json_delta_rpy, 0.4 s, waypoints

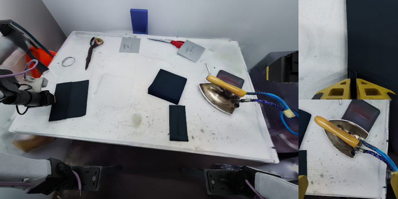R 273 -355 299, 44 -1 -90, -2 -100 1, 94. L 319 509 27, 39 7 -92, 18 -98 0, 6. Camera 63 12 552, 46 2 -89, 2 -100 -1

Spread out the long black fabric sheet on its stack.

{"right": {"position": {"x": -0.1, "y": 0.1, "z": 0.1}}, "left": {"position": {"x": -4.0, "y": -0.9, "z": 1.0}, "grip": 0.20}}
